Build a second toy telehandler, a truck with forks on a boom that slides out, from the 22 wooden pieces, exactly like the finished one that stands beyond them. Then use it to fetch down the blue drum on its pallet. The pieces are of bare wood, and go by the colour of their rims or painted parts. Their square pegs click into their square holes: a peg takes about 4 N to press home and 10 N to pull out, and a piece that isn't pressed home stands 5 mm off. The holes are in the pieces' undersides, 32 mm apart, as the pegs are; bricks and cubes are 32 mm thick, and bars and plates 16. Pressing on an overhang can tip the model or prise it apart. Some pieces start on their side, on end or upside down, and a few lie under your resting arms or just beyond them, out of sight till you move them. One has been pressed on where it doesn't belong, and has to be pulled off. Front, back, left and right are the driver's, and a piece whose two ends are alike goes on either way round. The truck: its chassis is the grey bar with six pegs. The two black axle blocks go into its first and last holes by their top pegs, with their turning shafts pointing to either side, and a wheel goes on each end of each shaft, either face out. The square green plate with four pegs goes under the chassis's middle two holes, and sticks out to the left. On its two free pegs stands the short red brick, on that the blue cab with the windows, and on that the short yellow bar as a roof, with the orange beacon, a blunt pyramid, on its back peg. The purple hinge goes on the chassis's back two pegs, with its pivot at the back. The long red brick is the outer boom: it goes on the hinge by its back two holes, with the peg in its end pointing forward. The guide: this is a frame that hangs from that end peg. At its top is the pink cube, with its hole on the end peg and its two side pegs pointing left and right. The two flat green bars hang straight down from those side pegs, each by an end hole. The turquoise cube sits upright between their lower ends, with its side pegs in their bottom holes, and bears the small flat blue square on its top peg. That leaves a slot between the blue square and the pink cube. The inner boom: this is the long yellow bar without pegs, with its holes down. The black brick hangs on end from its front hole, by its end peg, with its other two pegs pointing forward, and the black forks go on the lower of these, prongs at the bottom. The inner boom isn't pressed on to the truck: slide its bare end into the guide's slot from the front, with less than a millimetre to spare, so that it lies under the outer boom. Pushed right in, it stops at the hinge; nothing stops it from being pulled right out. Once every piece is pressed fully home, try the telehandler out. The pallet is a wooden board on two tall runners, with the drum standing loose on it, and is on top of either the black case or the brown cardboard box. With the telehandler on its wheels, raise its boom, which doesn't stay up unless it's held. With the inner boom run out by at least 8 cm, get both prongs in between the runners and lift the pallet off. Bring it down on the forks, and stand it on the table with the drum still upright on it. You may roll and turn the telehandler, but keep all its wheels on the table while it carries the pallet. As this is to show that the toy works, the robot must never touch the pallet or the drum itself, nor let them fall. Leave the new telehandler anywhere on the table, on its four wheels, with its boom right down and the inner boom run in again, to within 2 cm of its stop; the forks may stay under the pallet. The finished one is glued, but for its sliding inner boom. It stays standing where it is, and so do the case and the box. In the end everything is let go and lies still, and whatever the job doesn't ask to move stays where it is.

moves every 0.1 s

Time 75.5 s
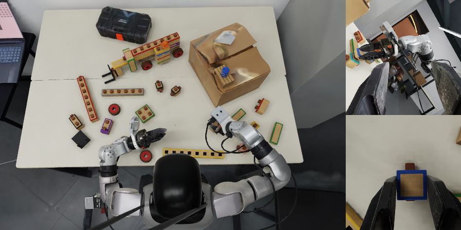C571 R536750327463585537572501570031e575701273 L487719311593475526493417445046e436735257

R501502500
hold
hold
hold
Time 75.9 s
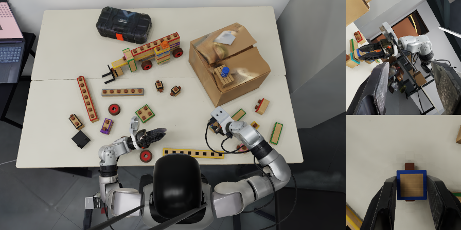C571 R537751327463585537572501570031e575701273 L487719311593475526493417445046e436735257

hold
R501506498499500500490
R501511496498500500490
R501510496
R503511493496501499490
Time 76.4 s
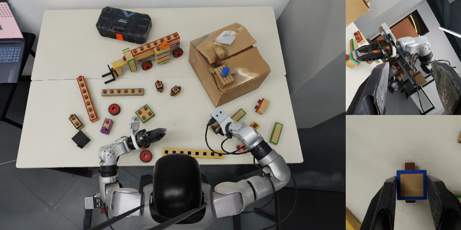C571 R537752327463585537571501570031e575702272 L487719311593475526493417445046e436735257

R503511491495501498490
R503510492495501498490
R503510492495501499490
R503509492495501499490
